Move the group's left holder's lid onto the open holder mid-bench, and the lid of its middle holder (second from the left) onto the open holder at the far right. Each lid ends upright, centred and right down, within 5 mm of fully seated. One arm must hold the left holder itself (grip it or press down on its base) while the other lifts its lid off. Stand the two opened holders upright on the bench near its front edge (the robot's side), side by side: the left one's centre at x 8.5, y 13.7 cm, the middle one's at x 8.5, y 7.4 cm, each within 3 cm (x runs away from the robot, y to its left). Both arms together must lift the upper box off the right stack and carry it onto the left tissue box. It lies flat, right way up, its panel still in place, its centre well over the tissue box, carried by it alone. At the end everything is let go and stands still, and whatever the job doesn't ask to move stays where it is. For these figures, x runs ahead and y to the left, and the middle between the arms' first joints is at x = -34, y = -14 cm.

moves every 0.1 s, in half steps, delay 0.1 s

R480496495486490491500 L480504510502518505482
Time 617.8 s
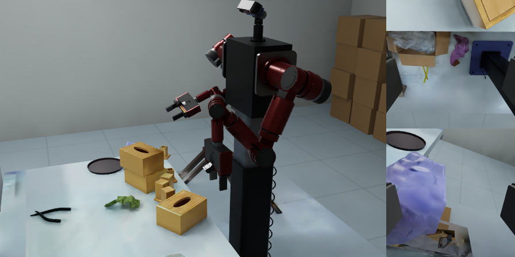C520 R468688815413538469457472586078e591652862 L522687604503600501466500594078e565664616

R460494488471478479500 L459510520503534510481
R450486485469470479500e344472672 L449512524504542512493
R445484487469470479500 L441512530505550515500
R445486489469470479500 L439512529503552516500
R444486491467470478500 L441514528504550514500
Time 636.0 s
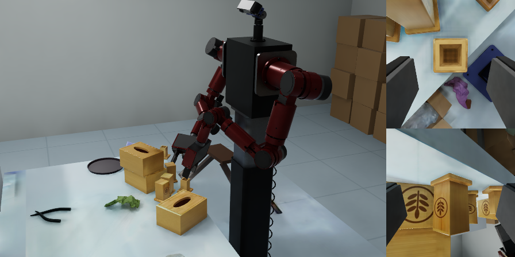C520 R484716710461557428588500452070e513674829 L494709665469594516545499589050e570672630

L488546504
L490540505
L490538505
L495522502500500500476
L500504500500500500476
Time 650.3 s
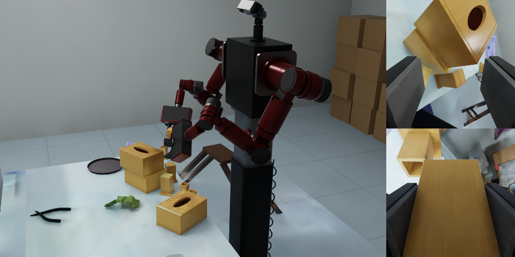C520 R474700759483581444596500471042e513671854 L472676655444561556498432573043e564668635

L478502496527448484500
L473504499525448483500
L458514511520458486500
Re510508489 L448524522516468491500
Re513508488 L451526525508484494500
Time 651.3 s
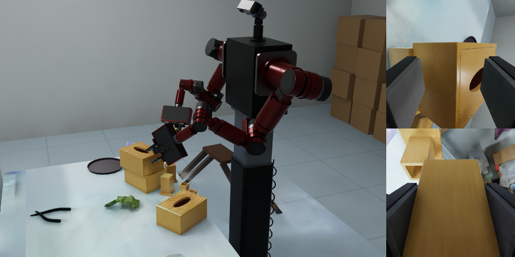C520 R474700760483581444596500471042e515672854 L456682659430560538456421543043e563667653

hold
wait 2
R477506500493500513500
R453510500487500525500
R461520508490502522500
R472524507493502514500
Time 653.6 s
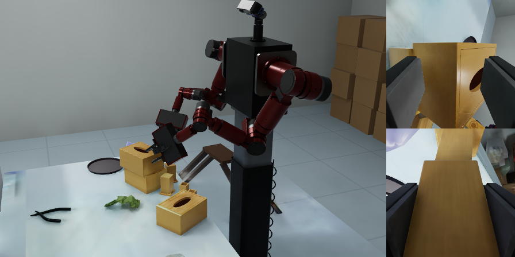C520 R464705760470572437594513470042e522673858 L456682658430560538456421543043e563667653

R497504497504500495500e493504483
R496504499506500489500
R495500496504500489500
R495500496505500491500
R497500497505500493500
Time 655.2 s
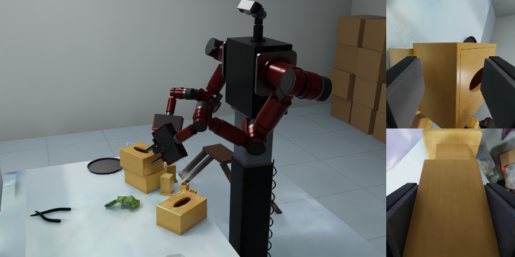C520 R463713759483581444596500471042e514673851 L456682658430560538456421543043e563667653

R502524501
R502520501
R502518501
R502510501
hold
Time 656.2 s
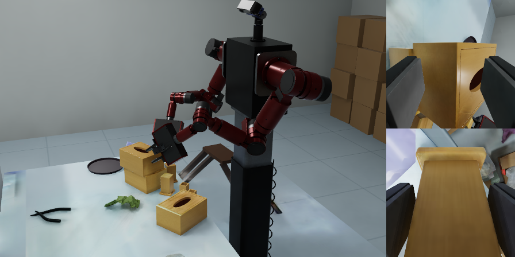C520 R463718759483581444596500471056e516673851 L456682658430560538456421543043e563667653

R499500502
hold
hold
R501474504
R503450510
R502432513
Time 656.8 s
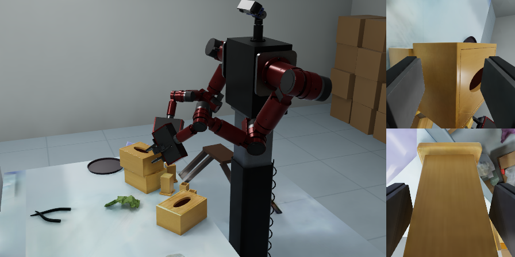C520 R463714760484582445596500471059e514673851 L456682658430560538456421543043e563667653

R501424515
R491424495493496502476
R479428476486492504476e474496476
R462448446480488503491e473498461
R451466417473484503500
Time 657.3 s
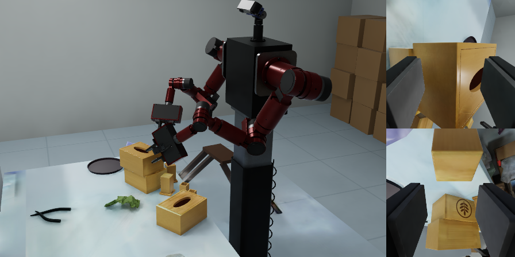C520 R460695755486576436597499477037e507670848 L456682658430560538456421543043e563667653

R446472413473484505500
R446474413473484503500
R446474413471482503500
R446474413471484503500
R448476414473484503500
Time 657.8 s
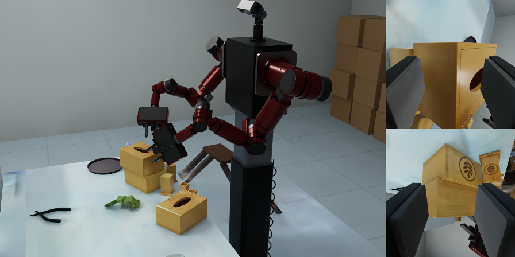C520 R447689734495558418600498493036e498667836 L456682658430560538456421543043e563667653

R450476412475484504500
R468490427485490501500
R485504440492496499500
R497506467
R501500490
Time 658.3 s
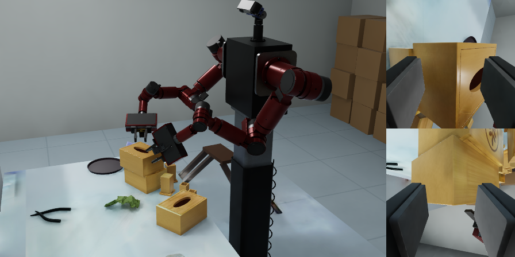C520 R438687716502544410600500502036e490660821 L456682658430560538456421543043e563667653

hold
hold
Re484486522
Re466472541
R497504508e459462545
R498504506e458454542
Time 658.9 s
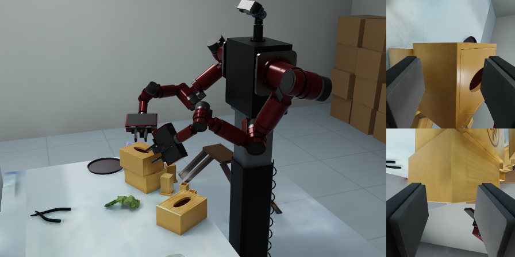C520 R440686714504543410600499504036e486655825 L456682658430560538456421543043e563667653

R488504511e454446541
R480506514e452438540
R479508516502506501500e456438533
R484512516503506499500
R488512511503506499500
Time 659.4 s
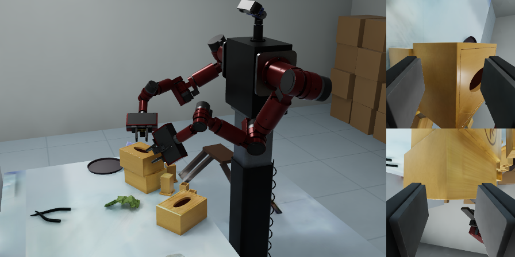C520 R439686714503544410600501504036e479647830 L456682658430560538456421543043e563667653

R494510506e480470514
R499508504e483474511
R502508505
R502504501
R502504501
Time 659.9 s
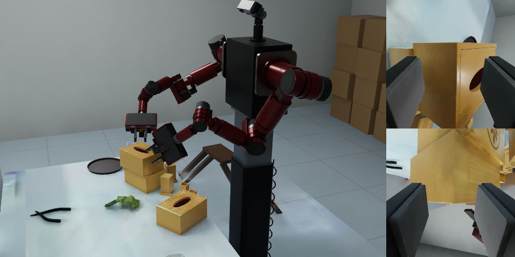C520 R438686715502544410600501503036e477645832 L456682658430560538456421543043e563667653

hold
hold
hold
hold
hold
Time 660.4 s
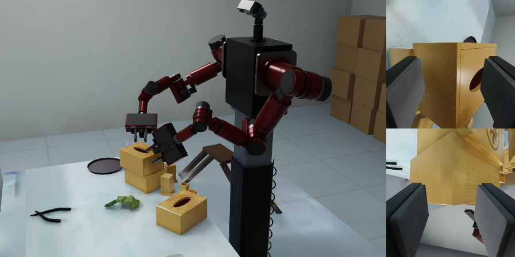C520 R438687715502544410600500502036e476642832 L456682658430560538456421543043e563667653

Re486474504
Re471448503
R494500504e468438499
R494502504e469432491
R483500507502502505500e477444492
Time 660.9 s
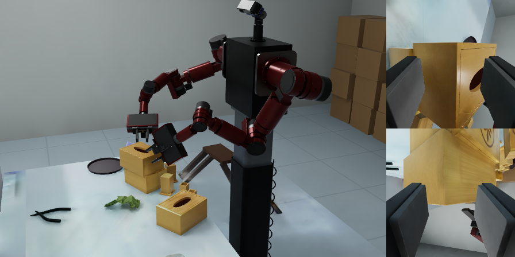C520 R441687714505543410600496503036e472636832 L456682658430560538456421543043e563667653

R473500512503502510500
R474506512504502512500
R482506509504502508500
R489502507
R494502504
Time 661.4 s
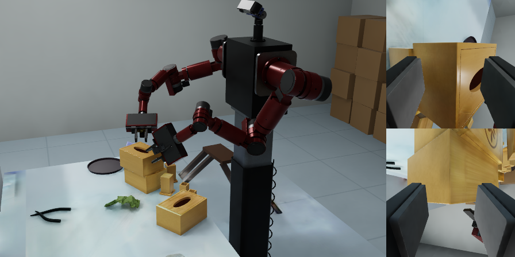C520 R439687715503544410600500503036e470631831 L456682658430560538456421543043e563667653

hold
hold
hold
hold
hold
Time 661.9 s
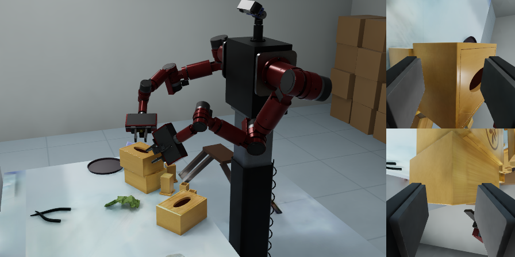C520 R438687715502544410600500503036e470631831 L456682658430560538456421543043e563667653

hold
Re511528506
Re524556511
R505502498e530564504
R503498497e534566499
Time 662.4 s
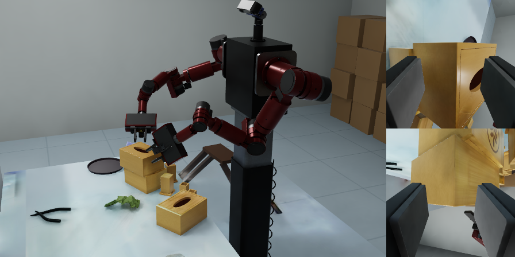C520 R438687716502545411600502503036e472636832 L456682658430560538456421543043e563667653

R509502499496502492500e542572494
R511508500498504489500e544574488
R508508503498508487500
R502508505498506489500
R497508509500504494500
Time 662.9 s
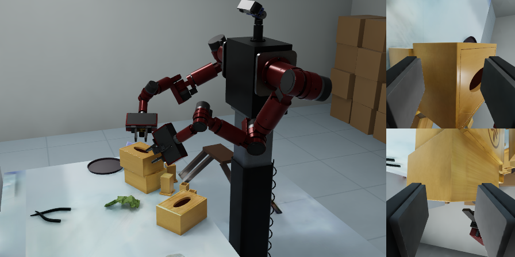C520 R439686714503544410600502504036e477646831 L456682658430560538456421543043e563667653

R496504505501504496500
R492500506
R490498505
R492502504
R495500502
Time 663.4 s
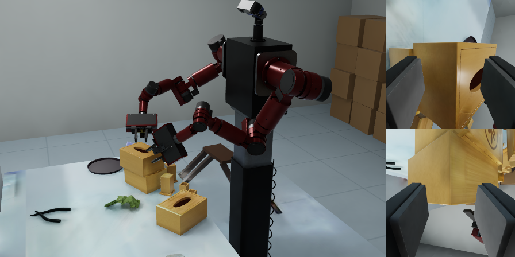C520 R439687715503544410600500503036e479648831 L456682658430560538456421543043e563667653

R497500503
hold
hold
hold
hold
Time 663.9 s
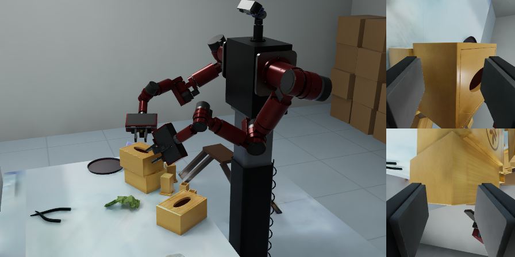C520 R438687715502544410600500502036e480648829 L456682658430560538456421543043e563667653

R499508485 L490510505
R498516470 L478520509
R498518463 L473524512
R500518464 L473524512
R501514468 L480520510500498500500e498502482
R502510475 L486514510e500504481
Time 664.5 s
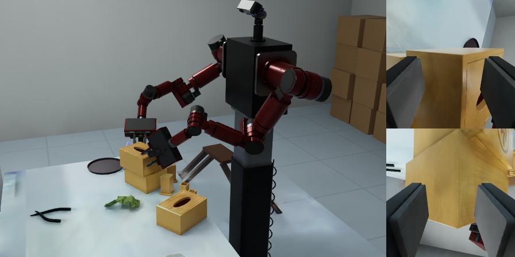C520 R438691708502544410600500502036e480648822 L450687661429560538456421542043e561666652

R502504482 L493512508
R505500487 L497504509
R503500491 L497502509
R503500491e508506484 L497504509
R502500494e508506488 L498502506e501502490
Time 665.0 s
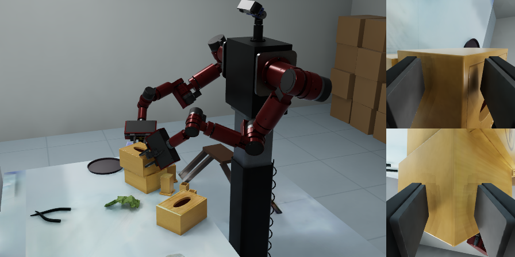C520 R438692704502545411600501502036e481648817 L448689663429560537455421543043e561666650

R503500497 Le502502488
hold
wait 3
R501500498
R501500496
R503500497
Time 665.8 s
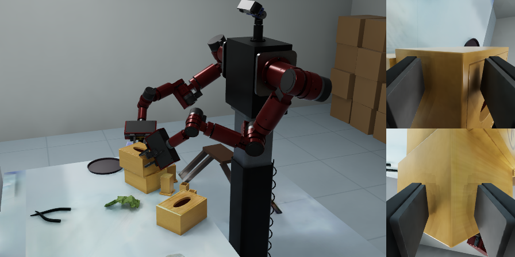C520 R438692704502544410600500502036e482649816 L448689663429560537455421543043e561666649

L501500503
hold
R501492498 L499492504
R501486498 L499486504
R503482497 L499482502
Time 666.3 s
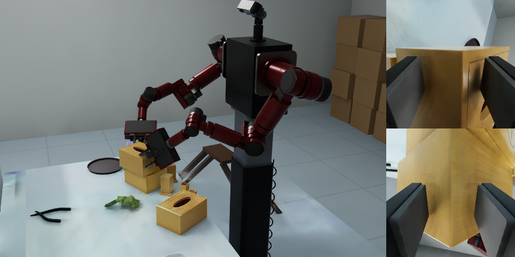C520 R438691704502544410600500502036e482649816 L448688663430561537455422543043e561666649

R504482495 L502482501
R505484493 L503482499
R507486492 L503484497e500502483
R507490492 L503490497e502504482
R506496494 L503496497
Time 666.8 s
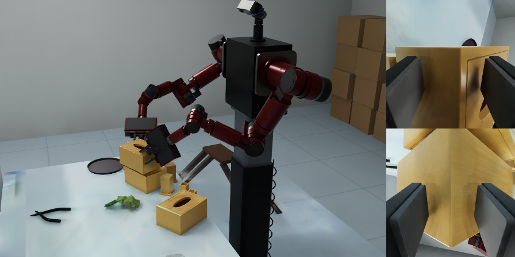C520 R439688703502545410600500502036e481648817 L449685662429561537455422543043e561666648

R506496494e507508492 L503496499
R506496494e508508490 L502496501
R506496494 L502496501
R506496494 L503496499
R506496494 L503496499
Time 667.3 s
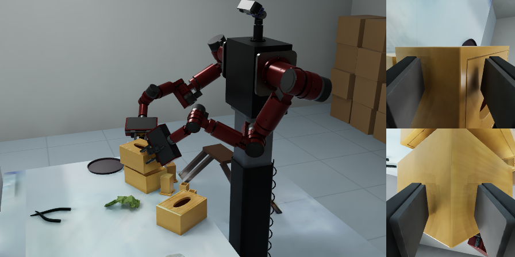C520 R440687702501545411600500502036e482649816 L450684662429561537455422543043e561667647

R504498495
R503498497
R503498497
R503498497 L499498504
R503498497 L499498504
R503498497
R503500497 L501498504
R503500497 L501498504
R503498499 L499498504
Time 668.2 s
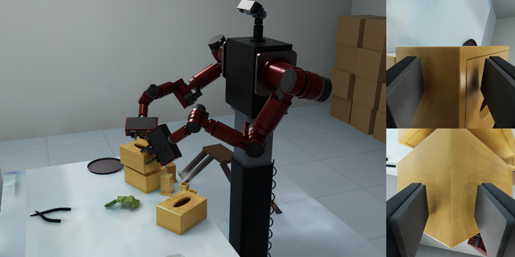C520 R440687701502545411600500502036e482649816 L450684661429561537455422543044e561667646

R503498499 L499498504
R503498499 L499498504
R503498497 L501498504
R510498489 L506498494
R518498479 L512498483503500499500
R520500479498500499500 L510498482
R520500479 L510498484
R521500478500502500500 L513498481503500499500
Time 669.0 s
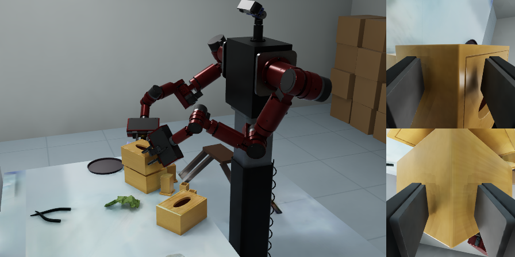C520 R443687698501544410600500501036e483649815 L452684657430561537455422543044e562668644

R518498479 L510498482
R520498479 L510498482
R521498476500502500500 L511498481503500499500
R520500479e513512488 L510500482
R522500480e515512486 L510498482
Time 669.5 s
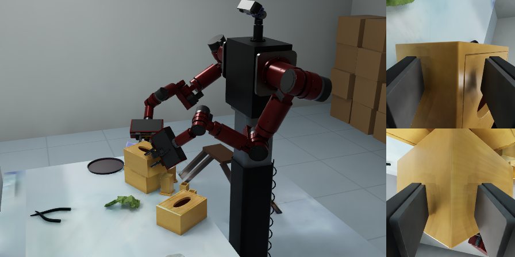C520 R447687693499545410600500499036e484650812 L455684652431561538454422541044e564669641

R523498476 L513500481
R518498479500502500500 L510500482503502499500
R519498477 L510498482
R523500476 L511498481
R520500479499500502500 L510498484
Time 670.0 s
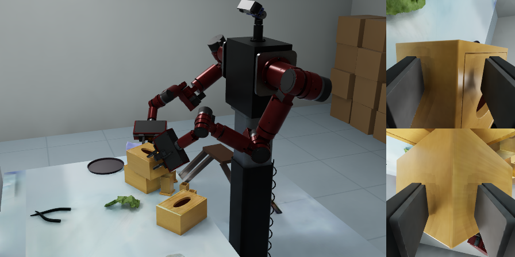C520 R450687688497544410600499497036e487651810 L458684647431561539454422541044e565669638

R520500479 L512498483503500499500
R523498476500502500500 L513498481
R520498479 L510498482
R520500479 L510498482503500499500
R521498476500500500500e519508481 L513498481
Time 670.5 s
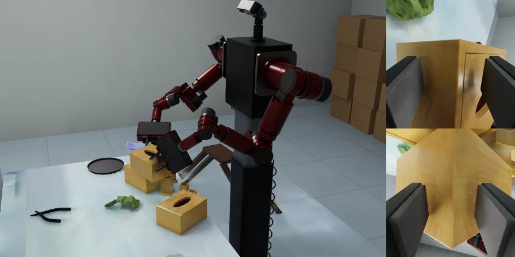C520 R455687682495544411600500495036e489652806 L462684642432561540453422540044e567670634

R520498479e519510483 L510498484
R523498478498502499500 L510500482503500499500
R521498476 L513498481
R520500479 L510498482
R520498479499502502500 L510498484503500499500
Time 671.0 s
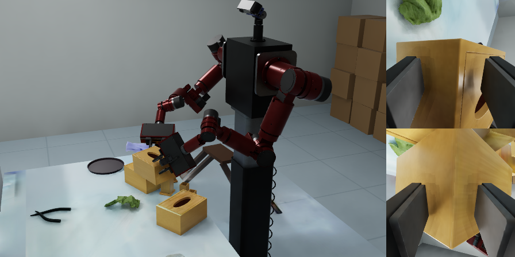C520 R459687678494544411600499493036e492653802 L465684637432562541452422540044e568670631

R521498476 L513498481
R521500478 L510498482
R520498479500500500500 L510500482503500499500e501500498
R521498478 L513498481e501498496
R520498479500502500500 L510496484
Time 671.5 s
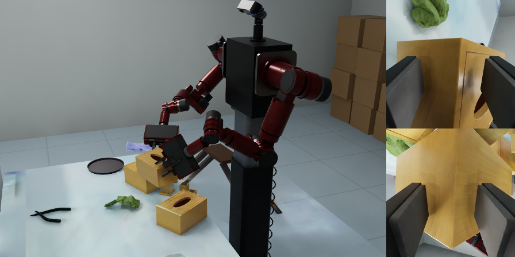C520 R463687672492544411600500491036e496653798 L468684631433562542452422539044e570670629

R520498479 L512498485503500499500
R523498476 L512500483
R520498479500500500500 L510498484
R522498480500502500500 L512498485503500499500
R524498479 L515498482
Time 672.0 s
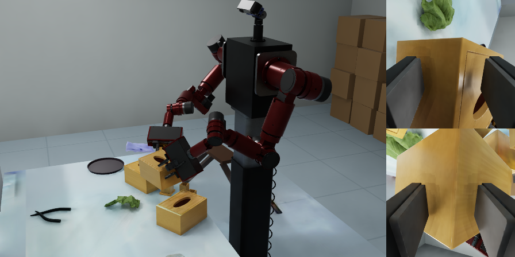C520 R467687667490545411599500489036e500653793 L472685626434562542451422538044e571670626

R522498480 L514498484
R522498480497502501500 L514500486503500499500
R524498479 L514500484
R524500481 L514500486
R521498482 L515500486503500499500
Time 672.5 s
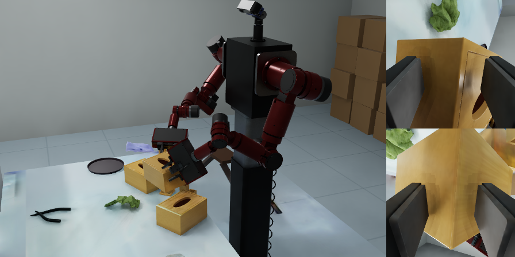C520 R472687663488544411599500487036e504654790 L475685622434562543450422537044e573670623

R524498481500502500500 L515500486e502500501
R523498483 L514498486e499500502
R526498481 L513498488504500499500
R524500479 L515500486
R523498483500502500500 L515500486
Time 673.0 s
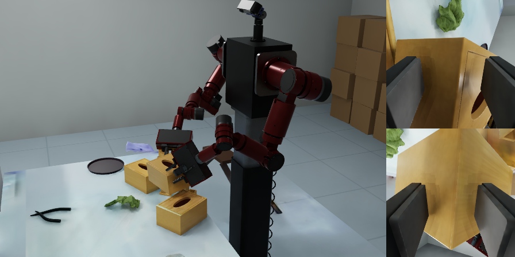C520 R477688658487544411599499486036e509653786 L480685617435562544450421536044e575671622

R523498483 L515500486
R526502481e508492488 L517502487
R523502483e503492491 L515504488
R518502485 L514504490
R518500485 L514502490
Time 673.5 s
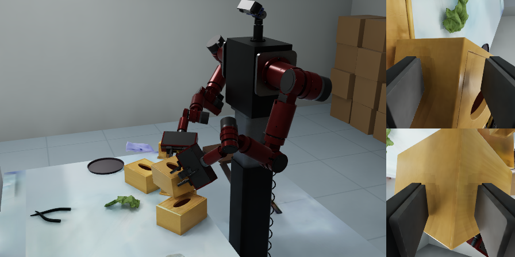C520 R481689655486545412599499484036e512652782 L484686613435562544450421536044e577671620

R517500487 L512502491e499500502
R515500488 L509502493e497500503
R515500488 L508502494
R515500488 L508504494
R512500489 L508504494
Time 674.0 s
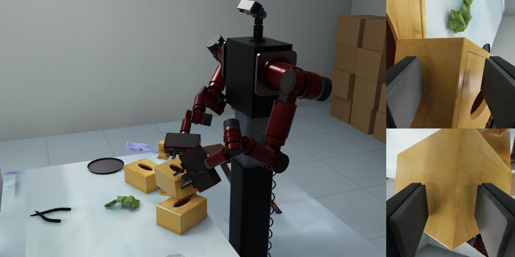C520 R485690652486545412599499484036e515650779 L487687610435562544450421536044e578671620

R512500489 L508502496
R512500491 L507502498
R511500493e496494499 L505502498
R509498493e492494499 L504500499
R506500496 L504500499
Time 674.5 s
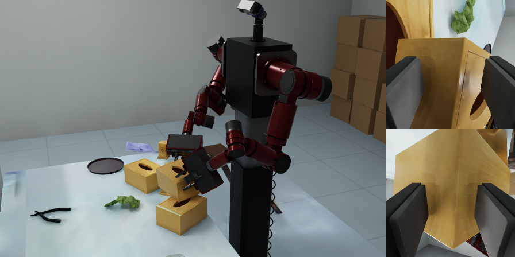C520 R487690650486545412599499484036e517649778 L489688609435562544450421536044e580672619

R506500496 L504500499
R508500494 L504502499e492498506
R508498494 L503502499e491498507
R506498496 L502500501
R506500494
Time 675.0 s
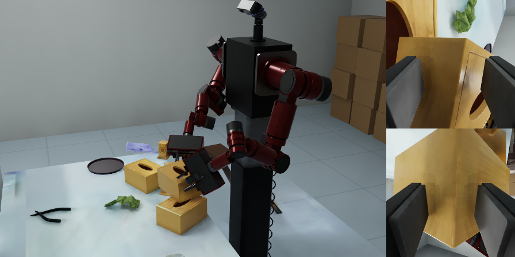C520 R488691650486545412599499484036e517648777 L490688608435562544450421536044e579672620

R506500494 L502500501
R506498494e494496500 L503500499
R508498496e493498502 L504500499
R505500498 L504502501
R506500496 L502502501
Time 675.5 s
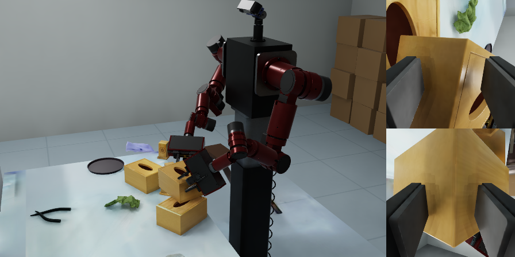C520 R489691649486545412599499484036e517646776 L491688607435562544450421536044e580672620

R506498496 L503500499
R506498494 L504500499
R506498494 L504502501e492498506
R506496496 Le491498507
R504498499
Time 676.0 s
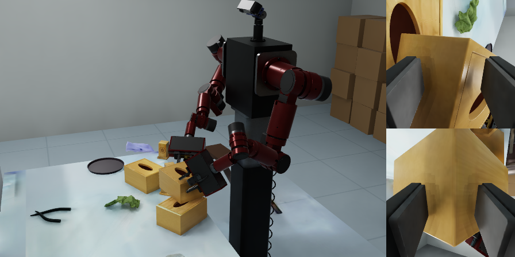C520 R489692648486545412599500484036e518646775 L492689607435562544450421536044e580672620

R504498499
R503498499
R503498499
R503496497
R503498497
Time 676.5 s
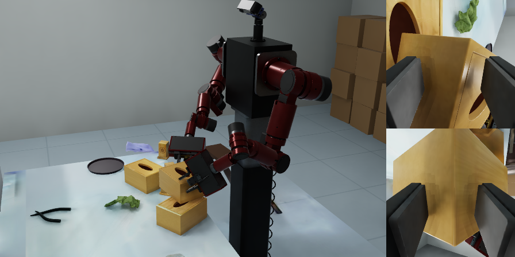C520 R489692648486545412599499484036e518646775 L492689607435562544450421536044e579672620

R503498499
R503496499
R503498499
hold
R503498499
